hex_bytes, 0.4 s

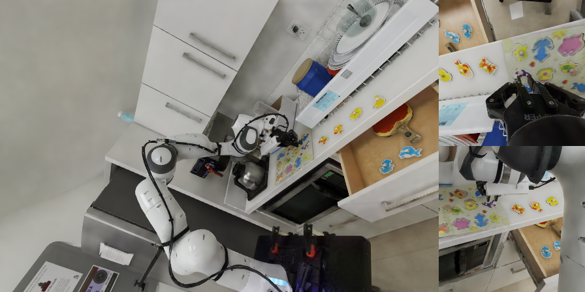R -144 517 993, 11 99 6, -78 5 63, 26. Camera 567, -32 16 93, 46 89 0

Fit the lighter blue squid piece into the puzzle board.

80B7FE7FE800800800B41
